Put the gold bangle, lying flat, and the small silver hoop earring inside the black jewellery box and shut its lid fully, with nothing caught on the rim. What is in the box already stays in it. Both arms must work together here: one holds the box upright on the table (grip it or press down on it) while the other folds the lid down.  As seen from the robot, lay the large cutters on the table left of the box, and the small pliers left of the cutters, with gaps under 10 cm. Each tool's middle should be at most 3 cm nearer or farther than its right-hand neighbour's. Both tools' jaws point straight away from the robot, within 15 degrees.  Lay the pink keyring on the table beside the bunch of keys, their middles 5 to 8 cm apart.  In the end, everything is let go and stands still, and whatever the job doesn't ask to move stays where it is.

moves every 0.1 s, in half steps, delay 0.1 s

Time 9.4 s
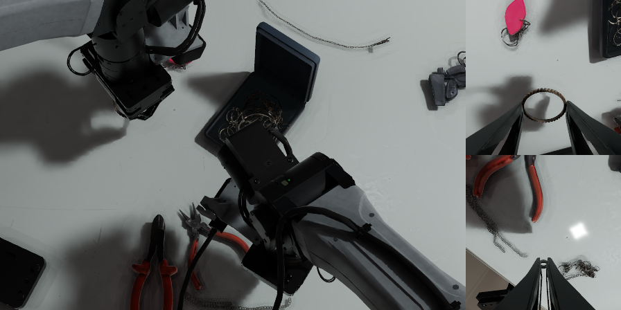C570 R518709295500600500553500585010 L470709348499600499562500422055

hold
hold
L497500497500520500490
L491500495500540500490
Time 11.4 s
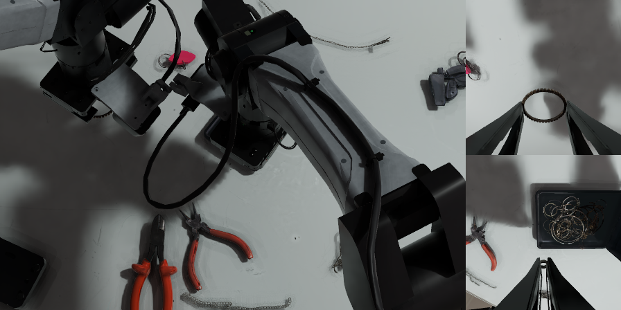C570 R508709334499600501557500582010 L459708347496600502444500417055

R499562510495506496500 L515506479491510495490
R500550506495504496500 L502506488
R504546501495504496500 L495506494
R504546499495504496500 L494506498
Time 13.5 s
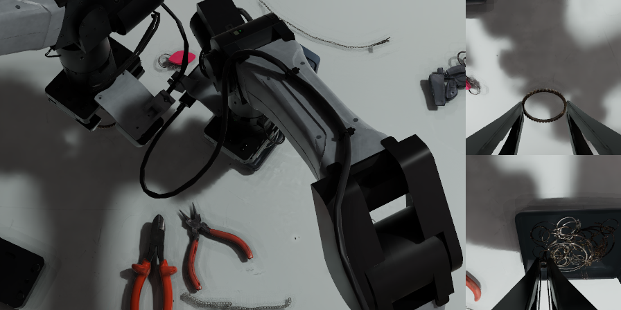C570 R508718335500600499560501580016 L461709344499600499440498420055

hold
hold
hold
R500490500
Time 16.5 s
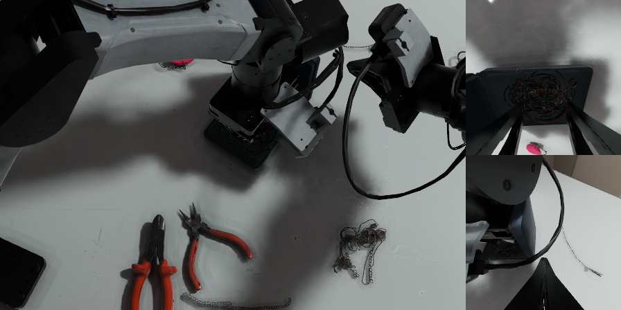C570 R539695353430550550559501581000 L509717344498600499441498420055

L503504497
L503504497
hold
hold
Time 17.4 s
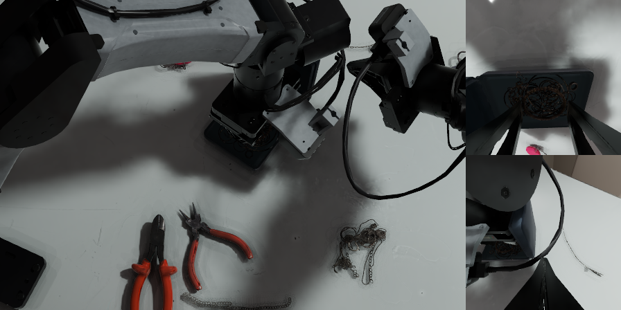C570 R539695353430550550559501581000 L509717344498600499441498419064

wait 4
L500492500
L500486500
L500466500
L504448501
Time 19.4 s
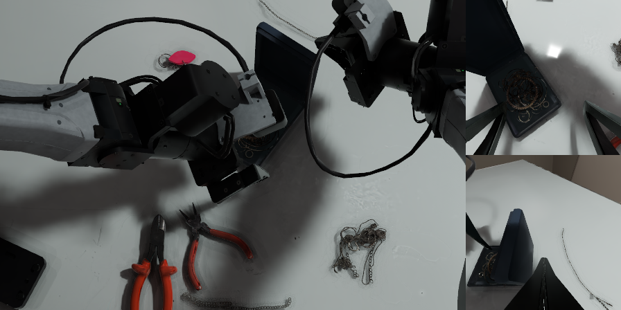C570 R530694361430550551560501580000 L508710332559573534548502412098

R488504507 L465500542525400466500
R488504507 L459520548518430482500
R492504506 L463518541511458491500
R496504505 L475508528509476497500
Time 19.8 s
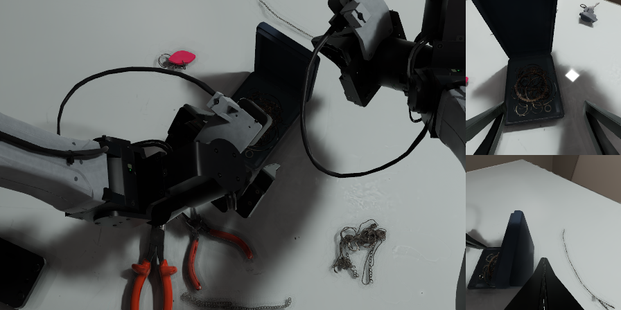C570 R528695361430551551559501580000 L506713336550561561577500436098

R500500506 L482498518507486498500
R500496506 L486496512506490500500
R498494506 L488496511504492499500
R499496504 L489496509504494499500
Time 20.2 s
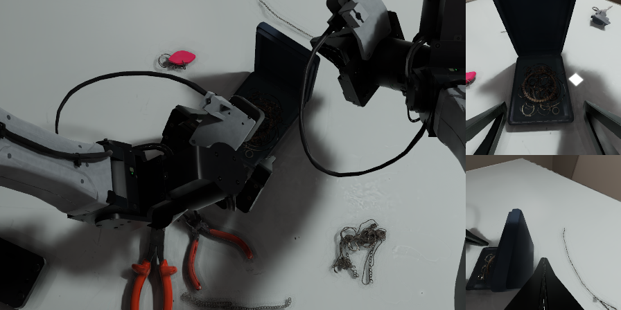C570 R528695361430551551560501580000 L505713337548560563580500439098

L489496509504496501500
L489496509506496502500
L491496508504496501500
L494494507
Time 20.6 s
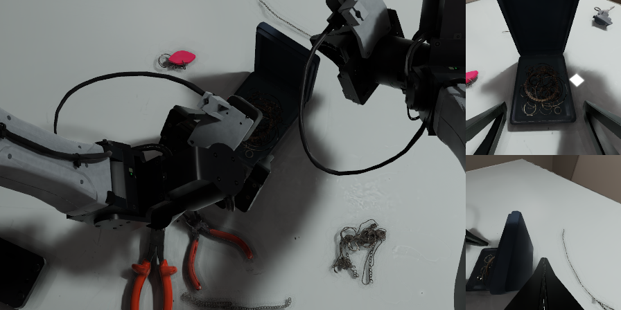C570 R528695362430551551560501580000 L504713337547560565580501441098

L497494503
L499496504
L499496502
L499496502
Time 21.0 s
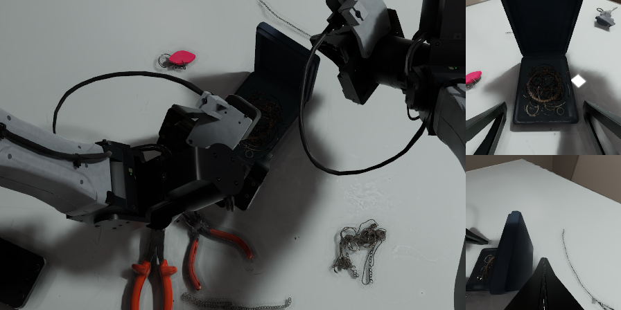C570 R528695362430551551560501580000 L504713338547559566581502441098

hold
hold
L501496498
hold
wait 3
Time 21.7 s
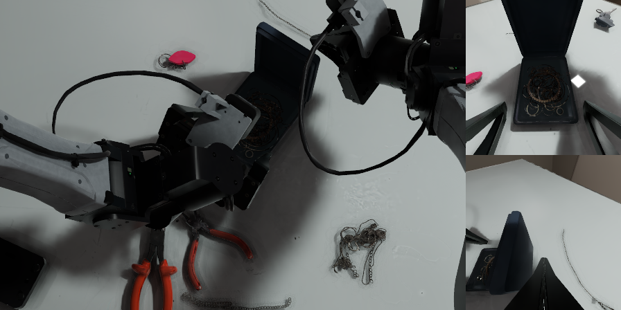C570 R528695362430551551560501580000 L504713337547559566581501441098

L497502495
L495504488500498500500
L497508491
L500512494
L501520498
L501528498
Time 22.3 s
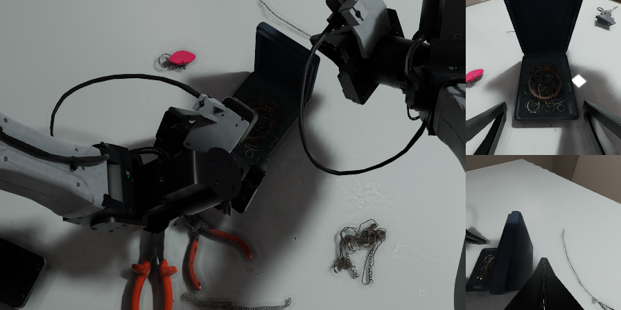C570 R528695362430551551560501580000 L503713337547559566581501441098

L497538497
L495538496
L497532497
L499526496
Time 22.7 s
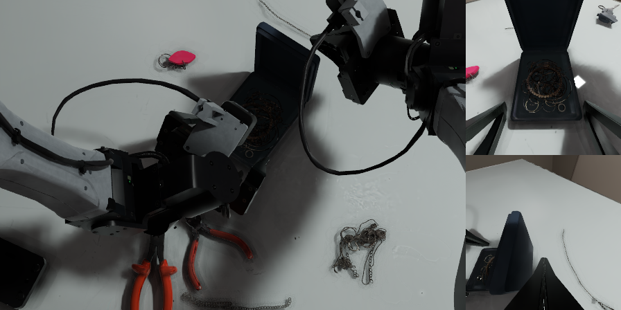C570 R528695362430551551560501580000 L503716337547558566581501442098

L499520496
L499516496
L499514496
L499514496
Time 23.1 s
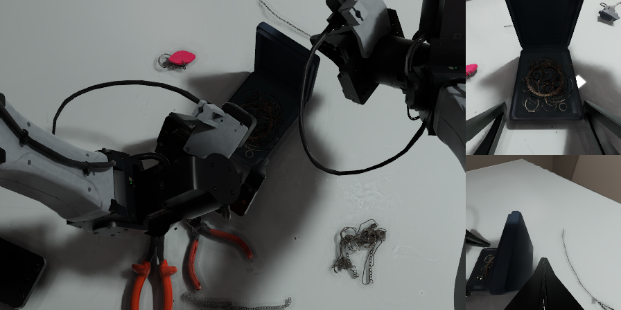C570 R528695362430551551560501580000 L503717337547559566581501442098

L501514496
L501512498
L501506498
hold
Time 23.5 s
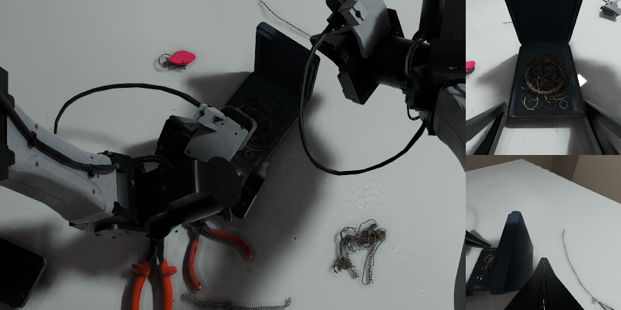C570 R528695362430551551560501580000 L503719336546559566581502442098

hold
hold
hold
L502500501500500500489
L502500501500500500489
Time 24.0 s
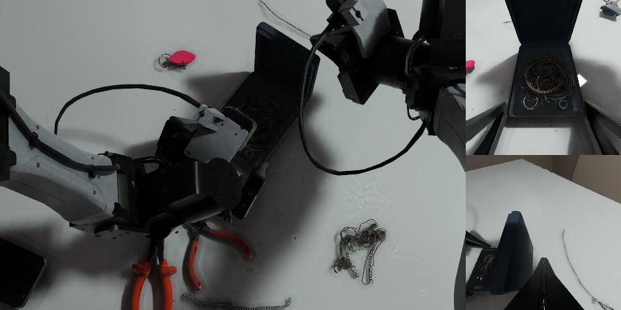C570 R528695362430551551560501580000 L503719336546559566581502442093

L502500501500500500494
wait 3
R490500485 L502500501500500500507
R479500471
R469502455
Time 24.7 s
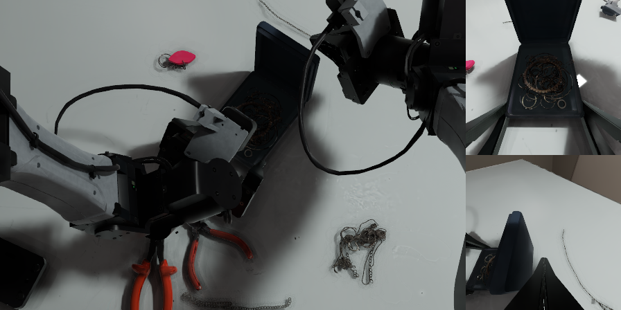C570 R527696361430550551559501581000 L503719336546559566581502442090

R468498447
R466492446
R467496444
R464514439
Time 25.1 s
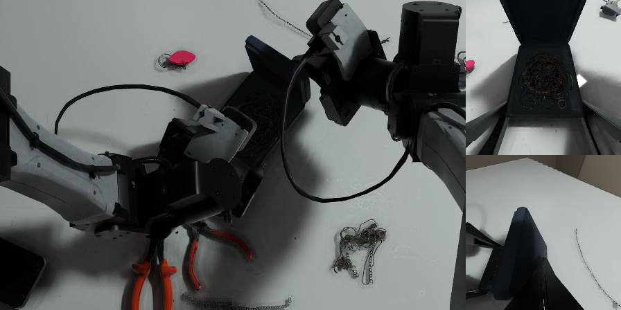C570 R522697355429550550558501581000 L503719336546559566581502442090

R466526438498506499500
R473534444496506499500
R479538452496506499500
R487538465498506499500
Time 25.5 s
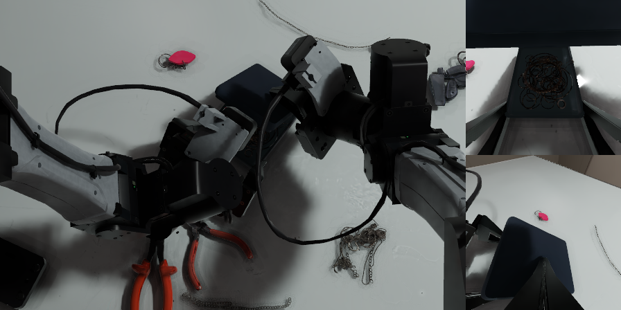C570 R515703346429550550557500582000 L503719336546559566582502442090

R492538471498506499500
R497542474494506498500 L500500500500500500509
R499550475492506498500
R500550479490506497500
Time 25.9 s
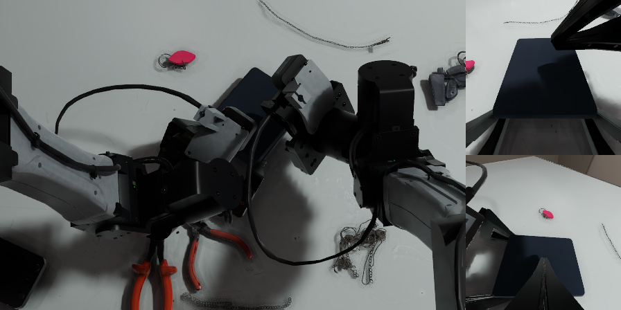C570 R513707343429548552558498581000 L503719336546559566582502442090

R502546480490504497500
R503534484492504498500
R505528485494504498500
R505522485494504498500 L501500498500500500514
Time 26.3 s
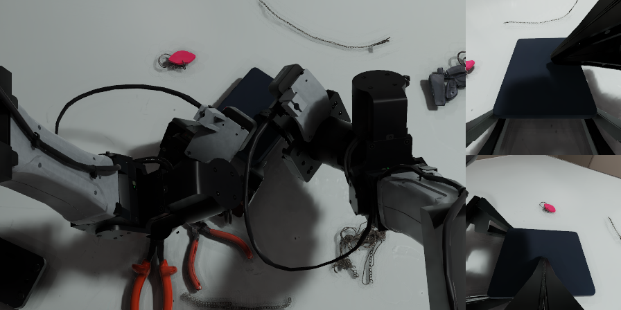C570 R513710343430549551559499581000 L503719336546559566582502442090

R505522485494504498500
R505522485494504498500 L502498499501500498496
R505520485494502498500 L502496499501500498493
R503520484492502498500 L502496499
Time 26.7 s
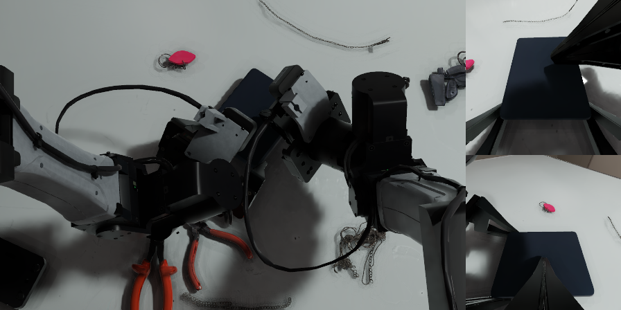C570 R513711343430549551559500581000 L503719336546559566582502442091

R503514488 L502496499
R502508492 L502496499
R502506492 L502496499
R502506494 L502496501
R502506494 L502496501
R502506494 L502496501
R502506494
R502506494
R502504494
R501504496
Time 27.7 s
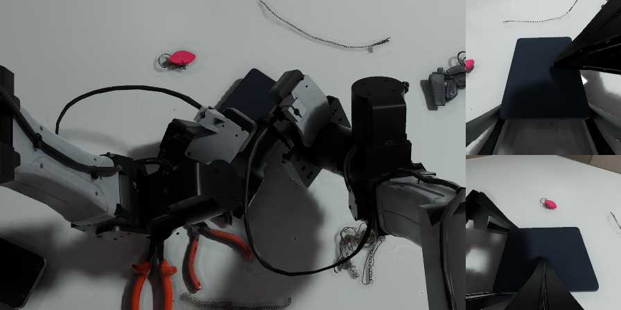C570 R513712342430550551559500581000 L503719336546559566582502442091

hold
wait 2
R499492498
R501480498
R500456500
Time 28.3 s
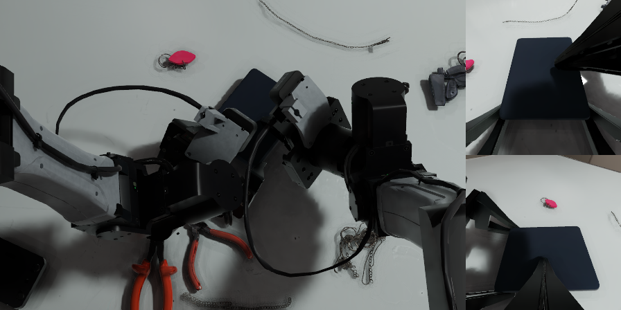C570 R513712341430551550559502580000 L503719336546559566582502442091

R498432506
R471422541503492490500
R441412580503482482500
R445412588517484486500
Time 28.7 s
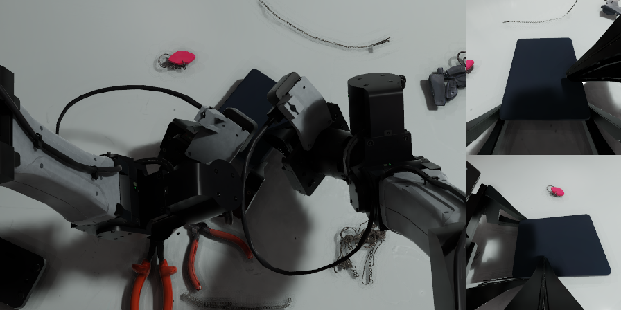C570 R510709339433564539558511581000 L503719336546559566582502442091

R469434570525490495500
R493468538517496499500
R497476530515496500500
R495470532516496503500
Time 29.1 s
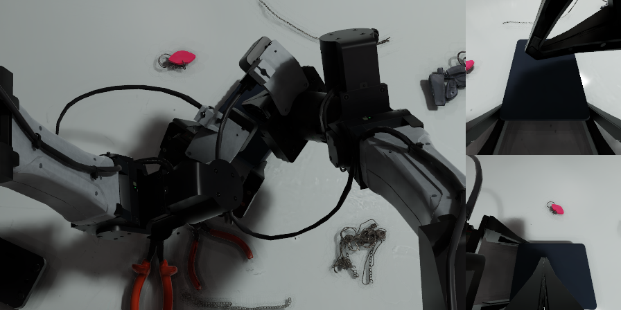C570 R507705344434564539555506583000 L503719336546559567582502442091

R495466532516496503500
R494470525513496504500
R497478518510498503500
R497488510
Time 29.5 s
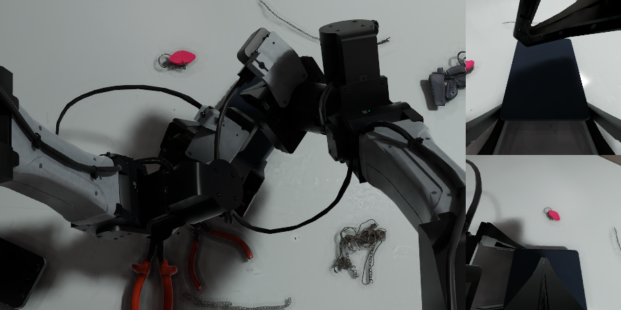C570 R506702347434562542554501584000 L503719336546559567582502442091

R499492504
R499494502
hold
hold
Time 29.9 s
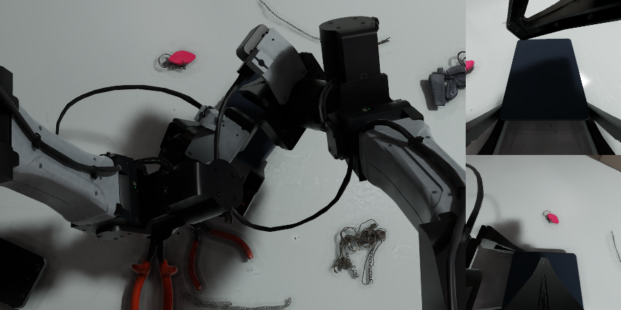C570 R506702347433561542554501584000 L503719336546559567582502442091

hold
hold
hold
L500502500500500500508
L500502500500500500507
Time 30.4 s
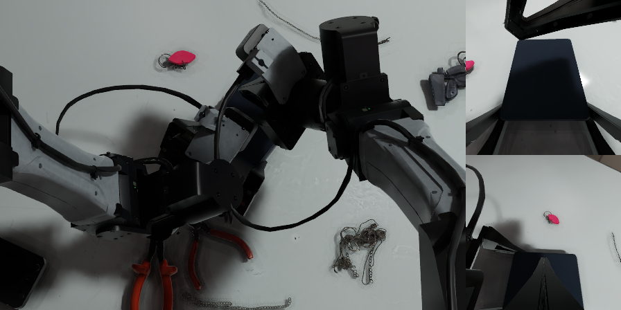C570 R506701347433561542553501584000 L503719336546559567582501442093

hold
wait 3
L497500497
L495496494
L491488487
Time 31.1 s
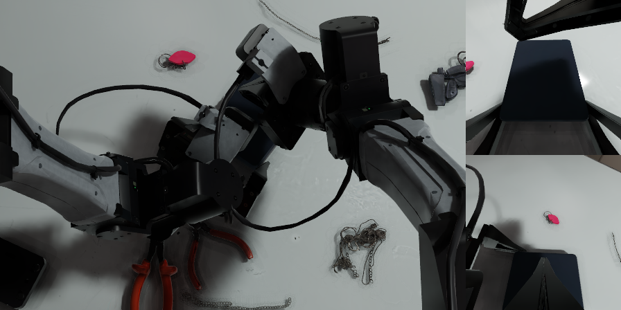C570 R506701347433561542553501584000 L503719336546559567582501442097

L487480480
L478470468
L470464462
L457460450493492504500
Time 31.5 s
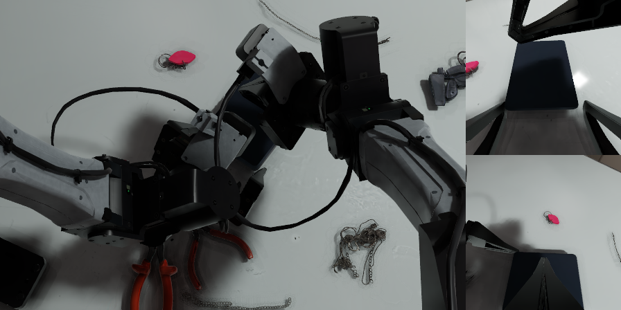C570 R506701347433561542553501584000 L502714331547559565580502440097

L445460440485484510500
R482502518497492495540 L449462433458464515500
R465502533494486492540 L463462427438446513500
R436506562492474483533 L470474418419432507460
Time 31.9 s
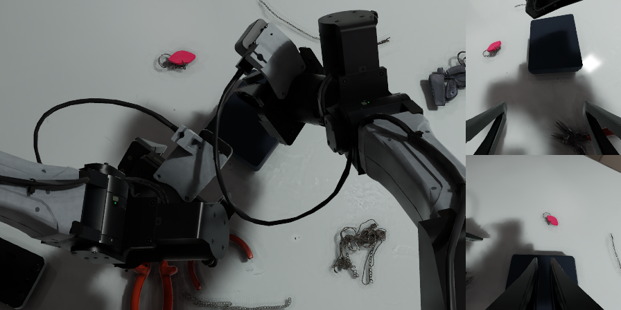C570 R505700351433562540552501585038 L488708322523577560585515449097

R407514574488462476511 L470492405406426507460
R398524582494456471505 L463508401402430508468
R404532584500456471500 L460514403403434511486
R442544556506470479500 L468512419422450508493
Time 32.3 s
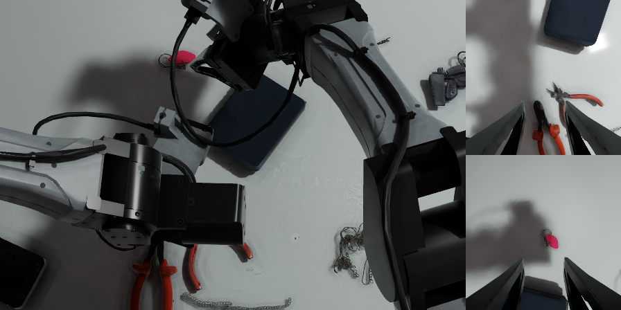C570 R489702365436574518534507594049 L482705310503597525597503477045

R472550529510484488500 L481506436442464506500
R495542503505492491500 L490502455462478503500
R499530502502496494500 L495500469475486501500
R499524498 L495500482485490502500
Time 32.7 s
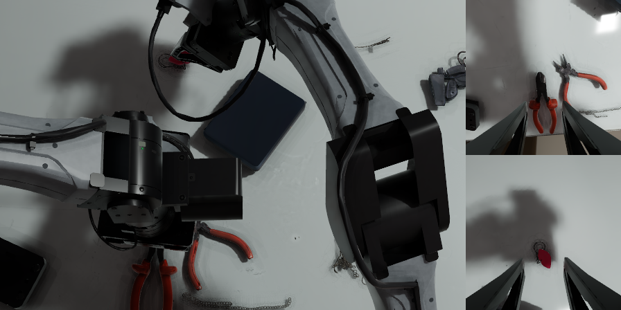C570 R486706368437576517528502596049 L480706303499600505599501489044

R499524498 L495498488489494501500
R499522498 L496498493493494502500
R499522498 L495498494495496503500
R499522498 L495498496495496503500
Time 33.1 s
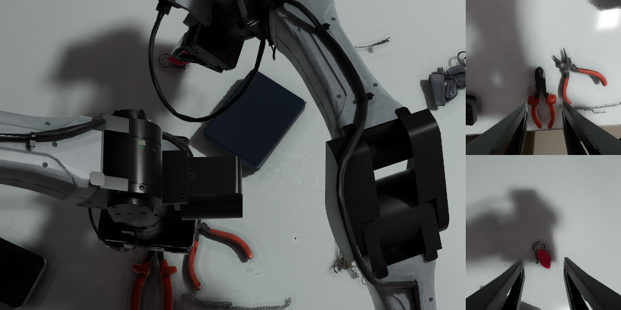C570 R486706369437576517528501596049 L480706302499600501600501491044

R499518496
R499510498
R497504497
R497504497
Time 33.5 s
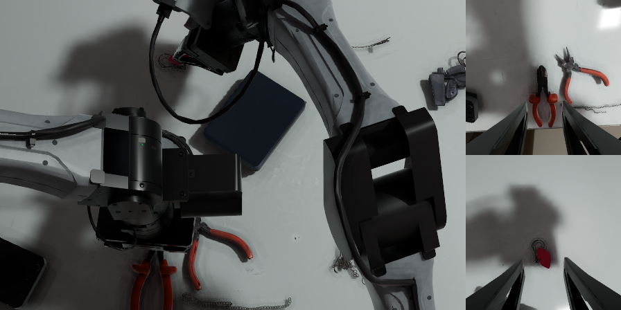C570 R486709369438577517528501596049 L479706301499600499600501493044

R499504498
hold
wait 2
R502528494496496499500 L478534498500496506506
R502554488492490498500 L454568495501494511506
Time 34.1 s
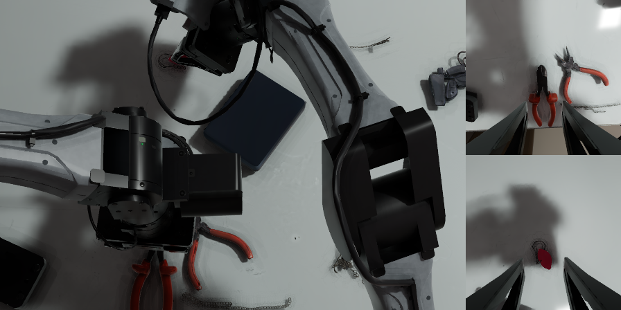C570 R485709368438577516527501596049 L479706301499600499600501493047

R502562488494486498500 L450580493500492513500
R500550492496484501500 L458572494500490513500
R497524495499488504500 L478556496500494506500
R498506499503492505500 L476554497499496510500
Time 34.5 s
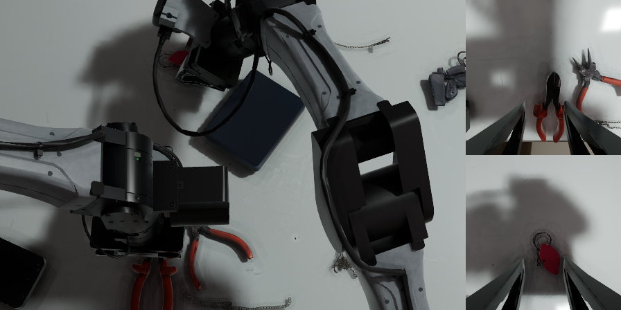C570 R486720367440579510522504598049 L476715301498600499600502498050

R501508498 L474548496499500510500
R501512496 L476542495499500510500
R500506500499498504500 L476534495499502510500
R499496504501500504500 L476530495499502510500
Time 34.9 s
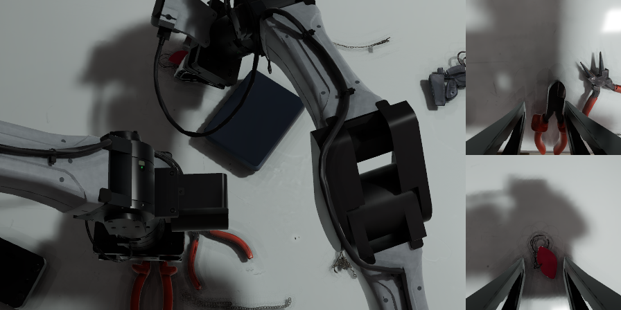C570 R485720368439578512519501598049 L475720301497600499600503499050

R499496504 L495516496501502502500
R499496502 L515502498501502498500
L511502497
L509504497
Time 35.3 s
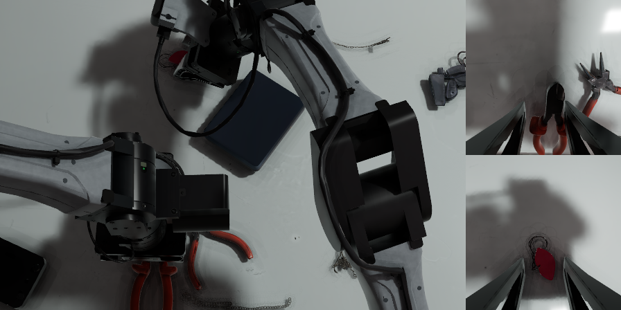C570 R485720368439578512519500598049 L476719301498600499600502499050

L499510496
L497510497
L497510497
L499510498
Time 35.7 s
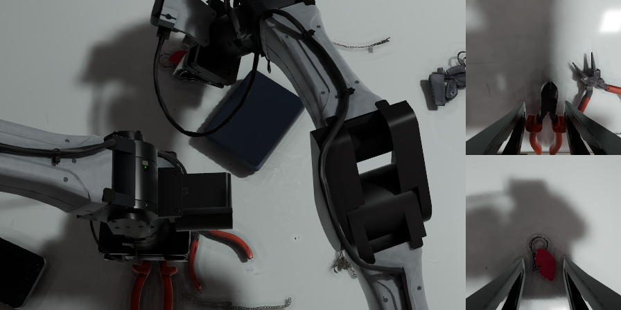C570 R485720368438577512519500598049 L477719301499600499600501499050

L499508498
L501506498
hold
hold
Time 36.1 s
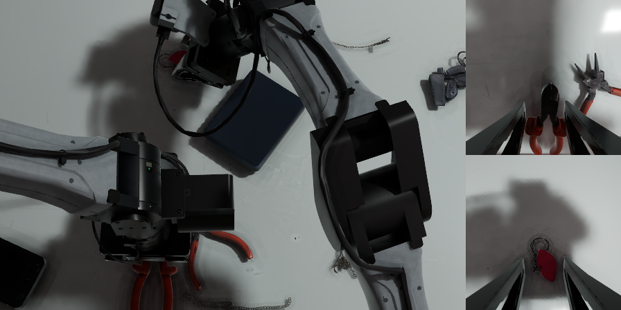C570 R484719368437577511519501598049 L477720301498600499600502499050

hold
hold
R500500500500500500461 L499500498500500500460
R500500500500500500461 L498500499500500500460
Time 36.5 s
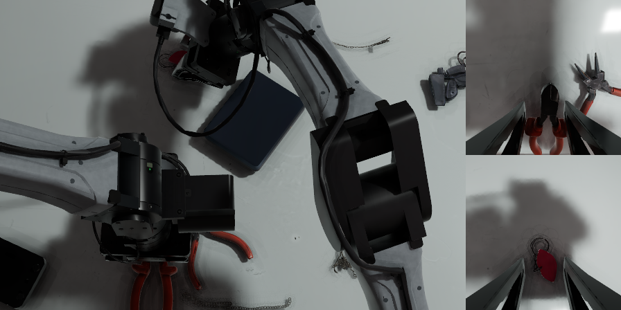C570 R484719368437577511519501598039 L477720301498600499600502499039

R500484500500500500481 L498484499500500500472
R500466500500500500484 L496468499500500500482
R500436500500500500484 L502438501501500498482
R498406506504500501484 L515412500500500492482
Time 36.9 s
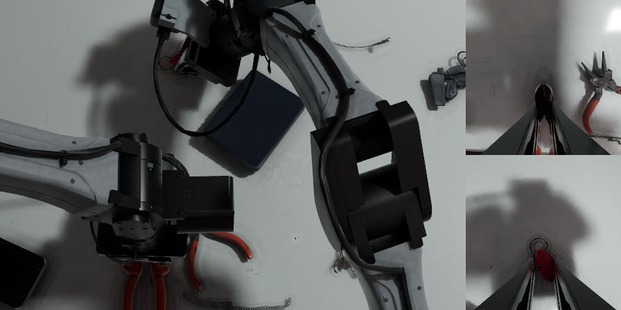C570 R485718367438578509519504598027 L475718301493600499600507499019

R497402512507500504490 L523420501500500487490
R497414512507500504490 L520442502500500485490
R498432506506500502490 L510466501500500492490
R498444506506500502490 L506472502
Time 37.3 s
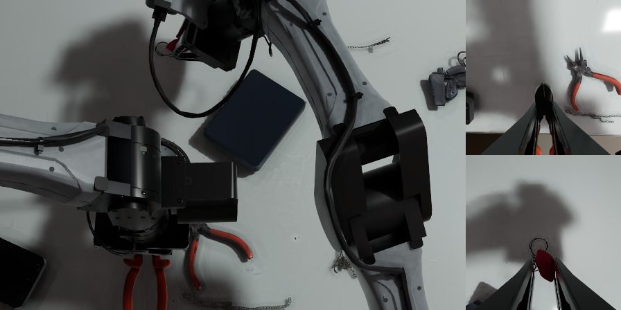C570 R484708368438578510519503598027 L477710301496600499600504499019

R499458504 L508472500500500492490
R499464504 L510472501500500492490
R499482502 L508474500500500492490
R500502500 L508476500500500492490
